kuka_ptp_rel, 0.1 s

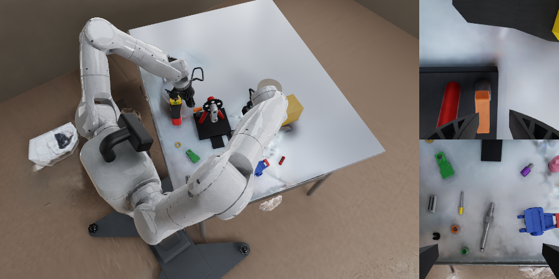R joints 64 -70 -65 -93 90 38 65, 391 -122 334, -5 21 -98, 94 -32 -12, 89. L joints -50 -43 74 -110 53 -37 -12, 419 278 122, 22 -5 -97, 37 93 4, 35. Camera -6 -449 1199, 30 41 -86, 81 -59 0

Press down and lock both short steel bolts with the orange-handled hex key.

L: PTP_REL {A1 0.11, A2 -0.03, A3 -0.14, A4 0.01, A5 -0.13, A6 0.14, A7 -0.02}
L: GRIP(35.7)
